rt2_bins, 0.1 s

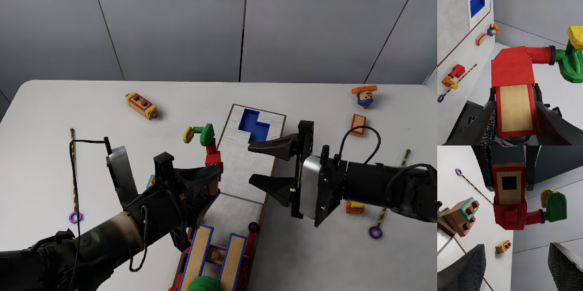R 241 -54 229, 33 92 -21, 45 5 89, 55. L 205 20 234, 65 -73 -21, 41 10 91, 31. Camera -35 5 665, 58 1 -81, 1 -100 0

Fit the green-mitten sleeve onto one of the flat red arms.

0 146 114 126 131 140 104 106 128 128 128 128 128 128 206
